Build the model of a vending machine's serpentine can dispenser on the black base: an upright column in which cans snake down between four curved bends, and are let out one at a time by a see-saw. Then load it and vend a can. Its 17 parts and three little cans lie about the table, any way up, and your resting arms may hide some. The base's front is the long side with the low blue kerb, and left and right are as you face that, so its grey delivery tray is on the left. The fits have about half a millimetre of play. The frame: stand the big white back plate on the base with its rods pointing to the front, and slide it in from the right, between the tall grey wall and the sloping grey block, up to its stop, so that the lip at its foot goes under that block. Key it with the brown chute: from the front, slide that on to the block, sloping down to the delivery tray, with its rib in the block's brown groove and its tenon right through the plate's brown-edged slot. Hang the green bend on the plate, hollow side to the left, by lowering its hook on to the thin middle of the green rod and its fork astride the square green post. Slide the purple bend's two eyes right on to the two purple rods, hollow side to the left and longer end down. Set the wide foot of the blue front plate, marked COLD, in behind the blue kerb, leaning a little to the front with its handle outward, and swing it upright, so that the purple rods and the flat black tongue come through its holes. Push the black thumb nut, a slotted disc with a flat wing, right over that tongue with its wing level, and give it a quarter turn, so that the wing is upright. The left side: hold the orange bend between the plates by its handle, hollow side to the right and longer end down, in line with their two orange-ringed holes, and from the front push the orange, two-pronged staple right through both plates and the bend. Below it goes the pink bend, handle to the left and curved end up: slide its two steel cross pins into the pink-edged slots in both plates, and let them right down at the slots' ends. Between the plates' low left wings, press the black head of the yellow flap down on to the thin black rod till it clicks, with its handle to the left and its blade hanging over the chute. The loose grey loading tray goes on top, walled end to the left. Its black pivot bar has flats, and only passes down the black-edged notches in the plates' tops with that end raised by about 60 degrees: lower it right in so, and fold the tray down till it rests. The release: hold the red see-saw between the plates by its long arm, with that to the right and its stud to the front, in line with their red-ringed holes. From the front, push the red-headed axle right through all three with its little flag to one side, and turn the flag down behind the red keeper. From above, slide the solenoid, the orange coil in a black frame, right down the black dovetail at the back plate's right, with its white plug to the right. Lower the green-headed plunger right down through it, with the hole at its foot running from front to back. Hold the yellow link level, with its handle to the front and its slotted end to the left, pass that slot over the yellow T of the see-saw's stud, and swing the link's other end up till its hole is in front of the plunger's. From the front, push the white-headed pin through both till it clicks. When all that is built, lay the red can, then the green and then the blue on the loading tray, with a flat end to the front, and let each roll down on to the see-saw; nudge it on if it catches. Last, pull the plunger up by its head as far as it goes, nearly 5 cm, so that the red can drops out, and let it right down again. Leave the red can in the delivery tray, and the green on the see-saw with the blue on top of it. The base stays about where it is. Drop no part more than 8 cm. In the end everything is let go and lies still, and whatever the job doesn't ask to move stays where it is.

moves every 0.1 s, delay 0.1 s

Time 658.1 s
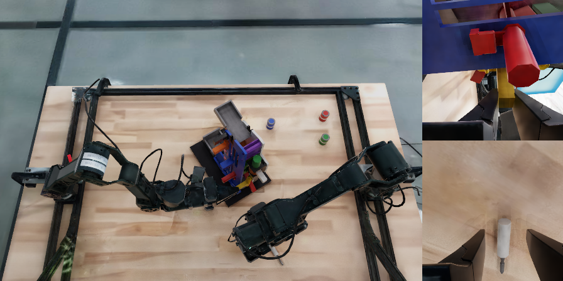C564 R542756290506599486588501547034 L519736323598501519503401490012

R501504499
R501505500
R501506499
R500505499
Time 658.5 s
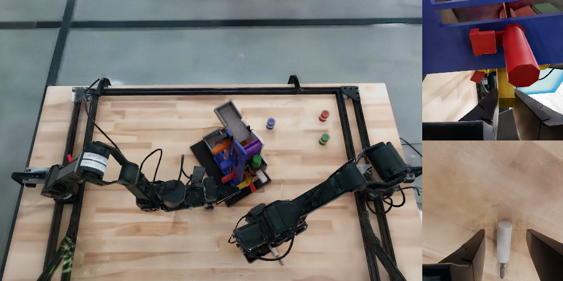C564 R542758289506599486588501547034 L519736323598501519503401490012

R500505499
R500503500500501500465
R500501500500501500465
R500500500500500499478
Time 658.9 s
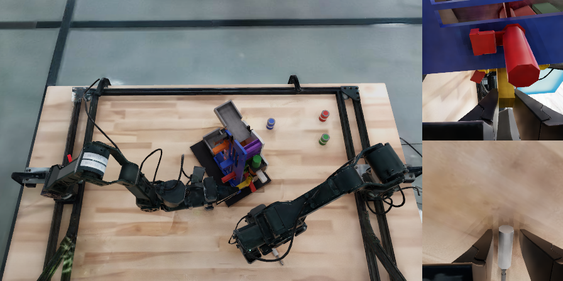C564 R542760289506599486589501546017 L519736323598501519503401490012

R500500499500500500489
R499500500500500500489
R500500500500500500489
hold
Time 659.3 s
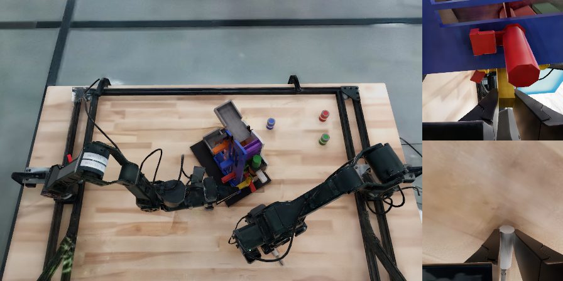C564 R542760289507599486589501546011 L519736323598501519503401490012

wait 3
R500492500
R500485500
R498478502502497501490
R496475504504493502490
R493482506507488504490
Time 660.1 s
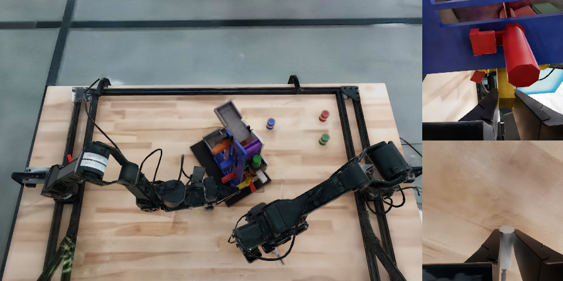C564 R542753289506599487588500548011 L519736323598501519503401490012

R491490507509485505490
R490494508510484505490
R491494508510484504490
R490493508510484504490
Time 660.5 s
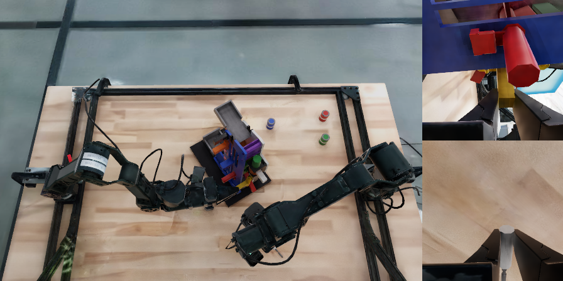C564 R538749293501600500576499565011 L519736323598501519503401490012

R490493508511484503490
R490492508511484503490
R490492508511485502490
R489492508511485502490
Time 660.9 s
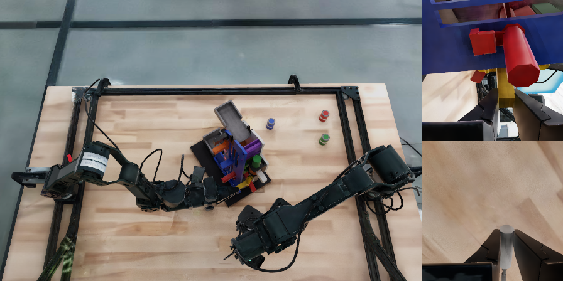C564 R534746297496599514560491579011 L519736323598501519503401490012

R489491508512485502490
R488490509512485501490
R488490509512485500490
R488490511512485500490
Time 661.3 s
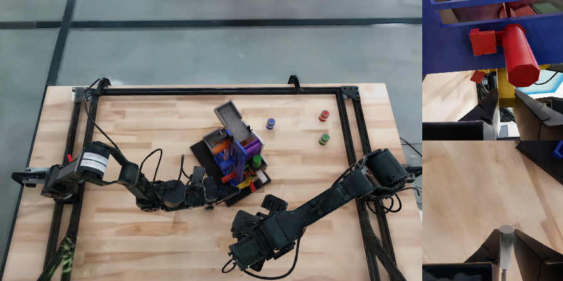C564 R529743301490596528543479588011 L519736323598501519503401490012

R488490510512485499490
R488489510513485499490
R488489511513486498490
R488489511513486497490
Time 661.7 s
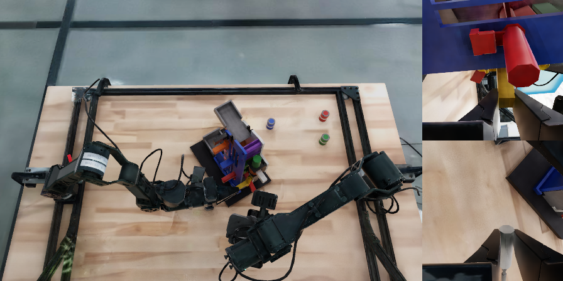C564 R524738305484590541524464590011 L519736323598501519503401490012

R487489511513487497490
R487488512514487497490
R487489512514487496490
R488489513514488495490
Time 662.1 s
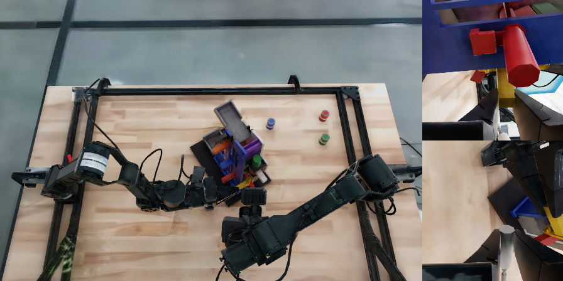C564 R519734310479582553505447585011 L519736323598501519503401490012

R488488513514489495490
R488488512515489494490
R488488513515489494490
R488488513515490493490
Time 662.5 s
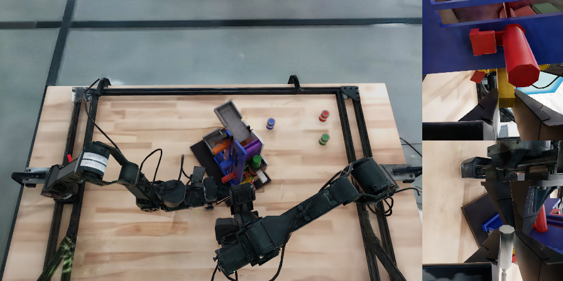C564 R513729315476572564488432572011 L519736323598501519503401490012

R488488514515491493490
R489490512513492493490
R491491511511493494490
R495495505506496496490
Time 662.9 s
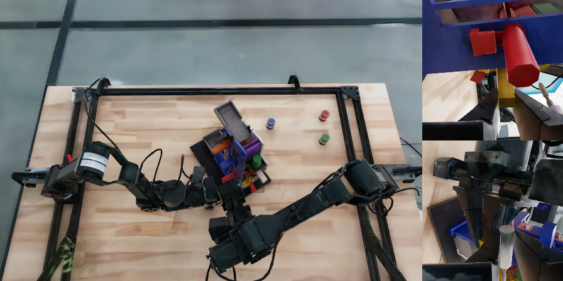C564 R508724320473562574472422556011 L519736323598501519503401490012

R498498501503498498490
hold
hold
hold
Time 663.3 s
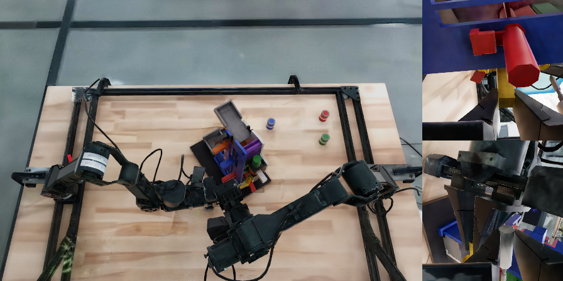C564 R507723321473560575469420552011 L519736323598501519503401490012

hold
R501500502500500501490
R503501503
R503501503
R503502503499500500490
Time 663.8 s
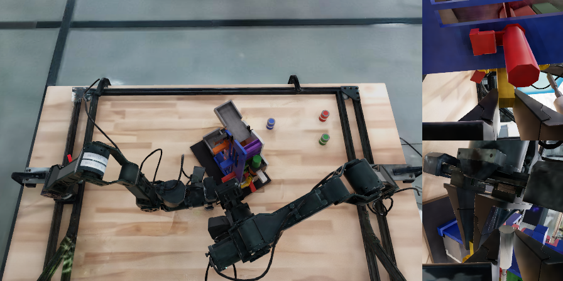C564 R508724321472560575470420552011 L519736323598501519503401490012

R503502504
R502501504
R503501503
R504501503
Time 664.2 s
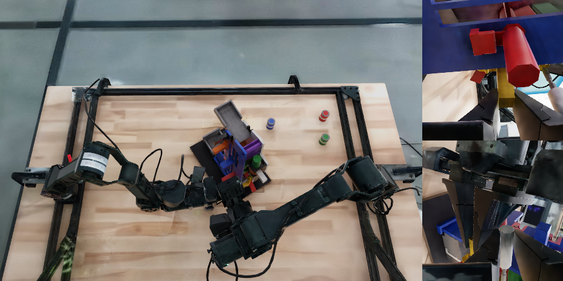C564 R509724323473560575470421553011 L519736323598501519503401490012

R505500503
R505500503
R504500502
R504500502
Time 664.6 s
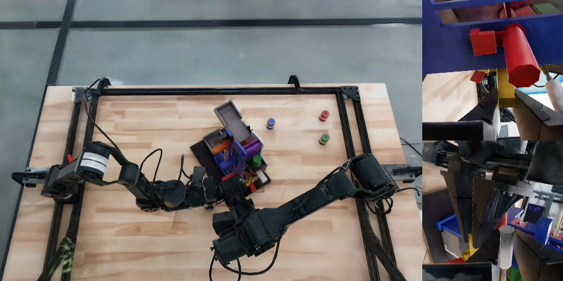C564 R511724324472560575470421553011 L519736323598501519503401490012

R504500502
R504501502
R504501503
R505500503
